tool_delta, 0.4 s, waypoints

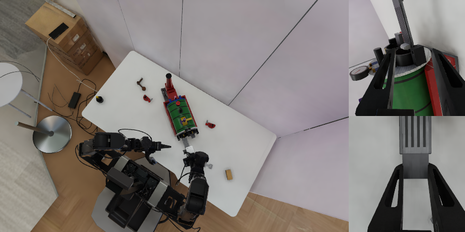R 92 1240 102, -18 79 59, 94 -4 34, 25. L -42 1205 137, 88 47 1, -47 88 8, 39. Camera 1323, 0 97 26, 100 0 0

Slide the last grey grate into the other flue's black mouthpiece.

R505501504501499501475 L500500500500500500501
